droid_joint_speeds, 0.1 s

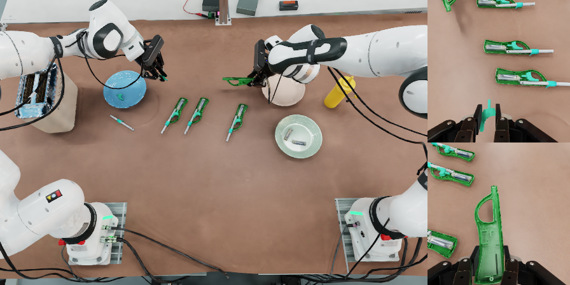R joints 10 39 24 -107 33 158 -87, 575 -107 81, 5 53 -85, 99 -11 0, 37. L joints 35 49 -57 -105 18 129 86, 579 269 121, -18 -42 -89, -93 38 1, 23. Camera -40 44 1050, 33 1 -95, -2 -100 -2

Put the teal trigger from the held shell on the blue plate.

[-0.12, -0.02, 0.04, 0.00, -0.05, -0.11, -0.10, 0.99, 0.13, 0.02, 0.00, 0.01, -0.01, -0.08, 0.25, 1.00]
